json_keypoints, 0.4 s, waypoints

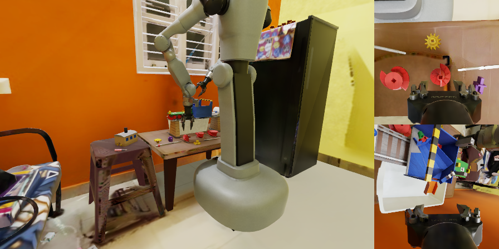R 521 -77 332, 2 69 -72, -17 71 68, 79. L 256 192 88, -1 2 -100, 3 100 2, 62. Camera -814 885 450, 81 -53 -25, -54 -84 1
{"right": {"points": [518.7, -160.3, 419.0, 529.4, -112.4, 298.9, 512.7, -42.1, 365.9]}, "left": {"points": [257.1, 189.5, 207.8, 257.5, 233.1, 88.7, 255.4, 151.1, 87.0]}}

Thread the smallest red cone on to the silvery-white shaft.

{"right": {"points": [518.6, -160.4, 419.0, 529.3, -112.9, 298.6, 512.3, -41.9, 366.0]}, "left": {"points": [258.5, 191.2, 161.9, 258.6, 223.8, 42.6, 257.7, 163.8, 41.3]}}
